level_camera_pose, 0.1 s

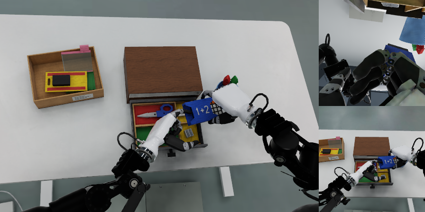R 274 770 288, -57 82 -5, -29 -15 94, 65, tips -45 109 188, -42 189 201, -49 123 148, -68 130 138, -87 137 128. L 226 764 227, 99 -4 11, -10 13 99, 83, tips 35 92 187, 34 204 194, 43 125 148, 65 130 140, 85 134 133. Camera 911, 15 92 35, 99 -17 0
R568692322443582495471485594065t500500500i500500500m500500500r500500500l500500500 L556691307599496511490513599083t500500500i500500500m500500500r500500500l500500500

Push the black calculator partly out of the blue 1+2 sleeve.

R569692322443582495471485595021 L558691307599496511490512599087
